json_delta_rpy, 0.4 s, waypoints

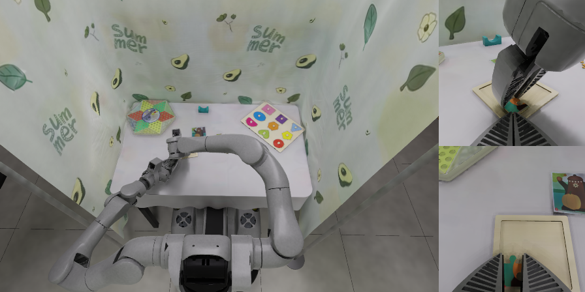R 565 180 24, 49 9 -87, 18 -98 0, 22. L 520 202 19, 78 -46 -42, -50 -86 0, 0. Camera -153 -44 1177, 55 2 -84, 2 -100 -1

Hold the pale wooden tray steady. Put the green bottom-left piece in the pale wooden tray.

{"right": {"position": {"x": 0.2, "y": 2.8, "z": 0.7}, "rotation": {"roll": 0.2, "pitch": -0.2, "yaw": 0.2}, "grip": 0.14}, "left": {"position": {"x": -0.1, "y": -0.1, "z": 0.0}, "rotation": {"roll": 0.0, "pitch": 0.1, "yaw": 0.0}}}
